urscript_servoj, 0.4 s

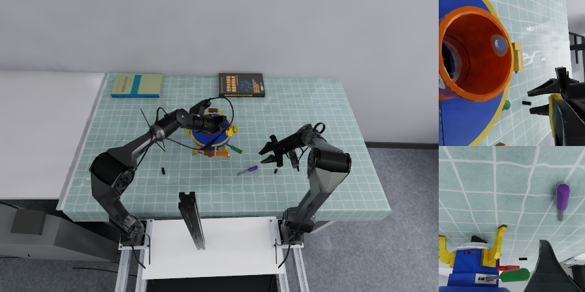R joints -12 102 -54 44 65 49, 288 -216 88, -5 66 -75, -100 -10 -2, 36. L joints -36 98 -79 -46 37 -6, 342 -45 232, 29 -73 -61, -14 -67 73, 3. Camera -194 -8 968, 52 -2 -85, -1 -100 2
servoj([-0.2043, 1.7810, -0.9451, 0.7704, 1.1354, 0.8553]) # right
rq_move(163) # right
servoj([-0.6333, 1.7062, -1.3802, -0.7943, 0.6503, -0.1115]) # left
rq_move(247) # left

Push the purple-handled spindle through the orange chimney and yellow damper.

servoj([-0.2118, 1.8003, -0.9262, 0.7556, 1.1373, 0.8115]) # right
rq_move(164) # right
rq_move(255) # left
